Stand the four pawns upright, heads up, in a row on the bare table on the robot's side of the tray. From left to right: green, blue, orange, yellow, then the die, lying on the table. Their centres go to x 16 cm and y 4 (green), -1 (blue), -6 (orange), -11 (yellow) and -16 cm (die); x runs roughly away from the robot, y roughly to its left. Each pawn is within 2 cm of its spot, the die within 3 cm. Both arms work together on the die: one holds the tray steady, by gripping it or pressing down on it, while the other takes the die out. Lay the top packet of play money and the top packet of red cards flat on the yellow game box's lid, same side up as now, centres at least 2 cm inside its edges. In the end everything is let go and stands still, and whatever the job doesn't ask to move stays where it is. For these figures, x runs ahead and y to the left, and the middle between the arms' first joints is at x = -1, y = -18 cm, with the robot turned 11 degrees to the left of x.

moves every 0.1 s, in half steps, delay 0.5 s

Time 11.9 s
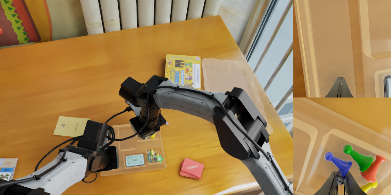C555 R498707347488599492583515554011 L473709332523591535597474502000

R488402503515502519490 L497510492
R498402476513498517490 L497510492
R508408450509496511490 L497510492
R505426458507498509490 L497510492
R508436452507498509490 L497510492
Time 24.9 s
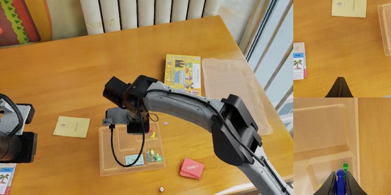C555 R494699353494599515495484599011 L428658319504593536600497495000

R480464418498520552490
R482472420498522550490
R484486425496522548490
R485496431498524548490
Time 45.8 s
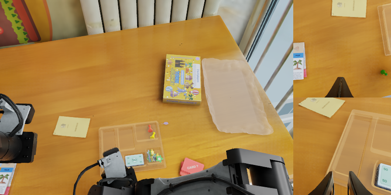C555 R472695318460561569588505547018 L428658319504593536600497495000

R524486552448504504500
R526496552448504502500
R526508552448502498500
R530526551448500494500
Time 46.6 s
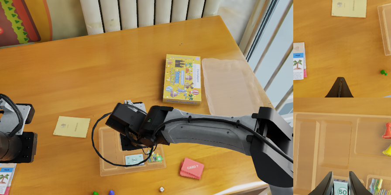C555 R488692339476592533596516525018 L428658319504593536600497495000

R508514521470494502500
R506518523472496502500
R506518523478496502500
R505516516486496503500
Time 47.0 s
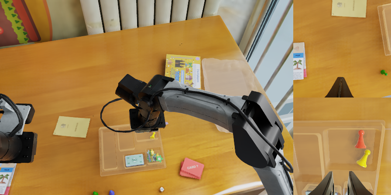C555 R496695349486599509598513515018 L428658319504593536600497495000

R499516510490494505500
R500516506492494503500
R503518508492496501500
R505520510492496501500
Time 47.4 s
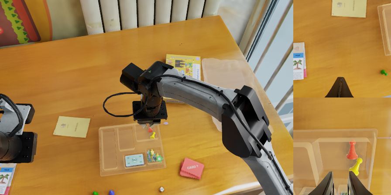C555 R499697353489599495599511512018 L428658319504593536600497495000

R505520510492496501500
R505518510492496501500
R504512506494496504500
R500508504496498504500
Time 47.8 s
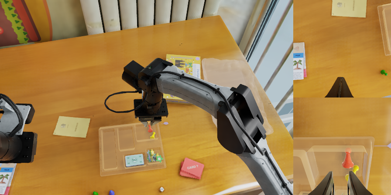C555 R499699355490599492599511512018 L428658319504593536600497495000

R500504502496498504500
R500504500496498504500
R498504502496498504500
R500504502496498504500
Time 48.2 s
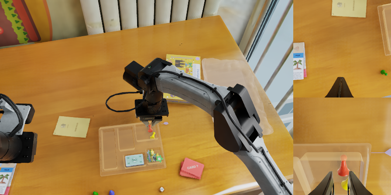C555 R500702356492599490599510512018 L428658319504593536600497495000

R498504502496498504500
R500504502
hold
hold
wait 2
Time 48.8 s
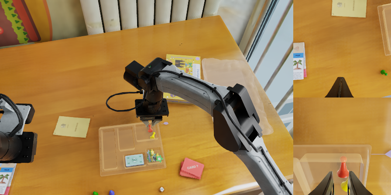C555 R500702357491599489599510512018 L428658319504593536600497495000

hold
hold
R500504500
R498508500
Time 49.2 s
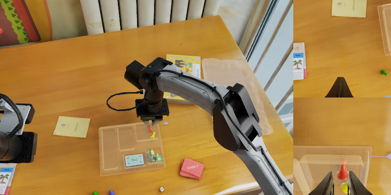C555 R500702357490599487599512512018 L428658319504593536600497495000

R498512500
R500516498498500498500
R502518498
R502520496496500498500
R502520496
R504522494496500496500
R504518496
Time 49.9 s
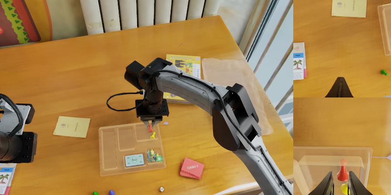C555 R500703357490599487599511512018 L428658319504593536600497495000

R502512496
R502506498
hold
R502504498
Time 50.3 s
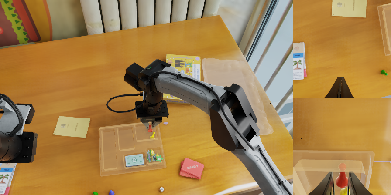C555 R501706356491599486599510512018 L428658319504593536600497495000

hold
hold
hold
R502504498
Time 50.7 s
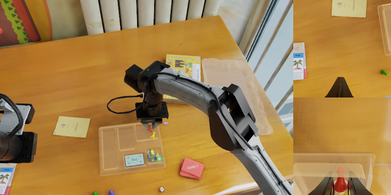C555 R501707356492599485599510512018 L428658319504593536600497495000

R502504498
R502504496
R502504496
R502502496
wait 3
R500500498498500500489
R500500498500500500489
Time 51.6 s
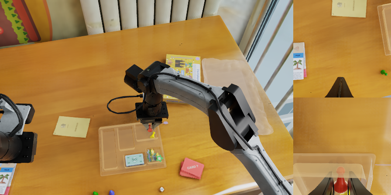C555 R501707356492599485599510512018 L428658319504593536600497495000

R500500500500500500494
R500500498500500500494
R500500498500500500494
hold
hold
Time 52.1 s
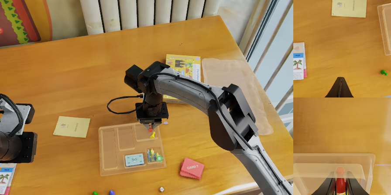C555 R501707356492599485599510512013 L428658319504593536600497495000

R498480502504500504490
R496460506506500506490
R493444508509500509490
R489428511511500513490
R485416509515500515490
R483408507517500517490
R483414489527496518490
R482426475537492519490
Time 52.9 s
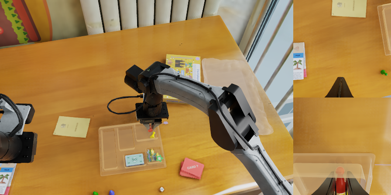C555 R501707356492599485599510512013 L428658319504593536600497495000

R480434448545488518490
R479436436549488516490
R485440435549490514490
R489444441551492514490
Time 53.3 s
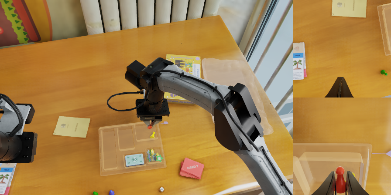C555 R500701356488599489598514513013 L428658319504593536600497495000

R490448445553494514490
R490448445553496514490
R490454447553496514490
R488460451553496514490
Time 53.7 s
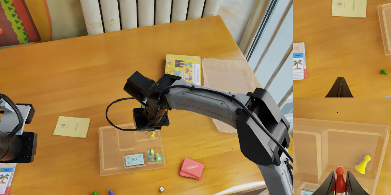C555 R497697347477597508595520525013 L428658319504593536600497495000

R488472453555496514490
R488482453555498514490
R490486453555498514490
R491486455555498514490
